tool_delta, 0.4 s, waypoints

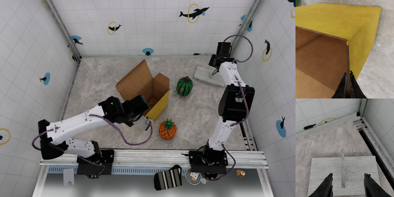R 408 760 689, 32 68 65, 90 -1 -43, 38. L -81 720 338, 15 87 47, -56 47 -69, 2. Camera 946, -3 87 50, 100 3 0

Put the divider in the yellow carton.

R509495512504503499501 L500500500500500500498
